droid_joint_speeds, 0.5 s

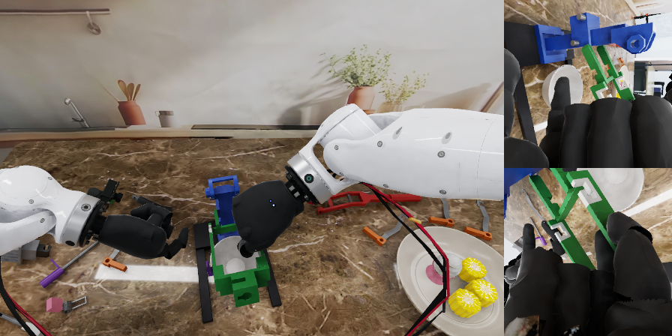R joints -2 -63 -26 -72 -81 -39 -54, 417 -18 164, -18 -3 -98, 18 -98 -1, 3, tips 16 -142 191, 20 -146 178, -25 -133 94, -8 -135 88, 8 -125 80. L joints 29 -36 -1 -78 128 10 59, 473 148 130, 59 -22 -78, -33 -95 2, 41, tips -17 123 202, -4 171 195, -23 131 94, -13 128 84, 4 124 76. Camera 160 -10 625, 69 0 -73, 0 -100 0

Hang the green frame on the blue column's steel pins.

[-0.02, -0.06, 0.00, 0.10, -0.02, 0.00, -0.05, 1.00, 0.000, 0.000, 0.000, 0.000, 0.000, 0.000, 0.000, 0.000, 0.000, 0.000, 0.000, 0.000, 0.000, 0.000, 0.000, 0.00, 0.00, 0.00, 0.00, 0.00, 0.00, 0.00, 0.55, 0.000, 0.000, 0.000, 0.000, 0.000, 0.000, 0.000, 0.000, 0.000, 0.000, 0.000, 0.000, 0.000, 0.000, 0.000]
